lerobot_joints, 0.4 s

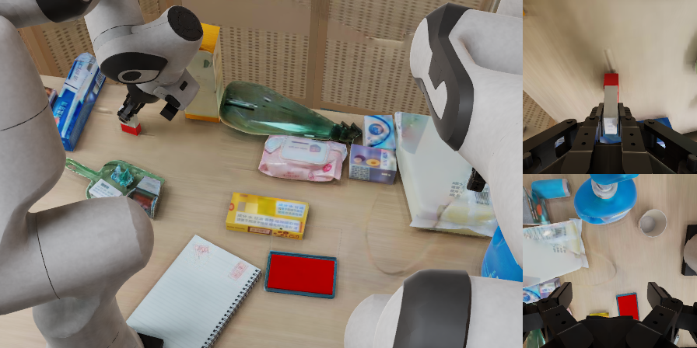R joints -1 -39 0 -154 0 113 44, 327 -254 309, -3 0 -100, -100 0 3, 85. L joints 34 23 -23 -133 73 142 3, 495 403 56, 6 49 -87, -99 14 1, 14. Camera -328 -112 1041, 59 16 -79, 27 -96 0
{"right_j1.pos": -1.0, "right_j2.pos": -39.4, "right_j3.pos": -0.2, "right_j4.pos": -153.7, "right_j5.pos": 0.2, "right_j6.pos": 112.5, "right_j7.pos": 44.0, "right_grip.pos": 100, "left_j1.pos": 34.1, "left_j2.pos": 22.5, "left_j3.pos": -23.1, "left_j4.pos": -133.3, "left_j5.pos": 72.6, "left_j6.pos": 141.6, "left_j7.pos": 2.5, "left_grip.pos": 17}

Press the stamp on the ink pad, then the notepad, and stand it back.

{"right_j1.pos": -1.0, "right_j2.pos": -39.4, "right_j3.pos": -0.2, "right_j4.pos": -153.7, "right_j5.pos": 0.2, "right_j6.pos": 112.5, "right_j7.pos": 44.0, "right_grip.pos": 100, "left_j1.pos": 33.9, "left_j2.pos": 22.6, "left_j3.pos": -22.9, "left_j4.pos": -133.3, "left_j5.pos": 72.8, "left_j6.pos": 141.7, "left_j7.pos": 2.2, "left_grip.pos": 6}
